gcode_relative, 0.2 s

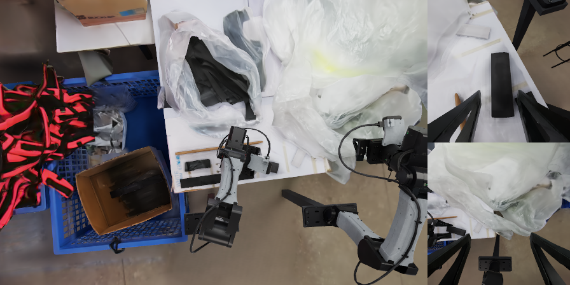R 274 -268 1062, 43 3 -90, 1 -100 -3, 98. L 223 43 801, -18 -61 -77, -95 31 -2, 60. Camera 258 215 2019, 4 -1 -100, -6 -100 1

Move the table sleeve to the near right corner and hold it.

T1 G91 G1 X0.0 Y0.0 Z0.0 A0.0 B0.0 C0.0 S98.2
T2 G91 G1 X-0.4 Y0.3 Z-5.5 A0.1 B0.1 C0.1 S58.6
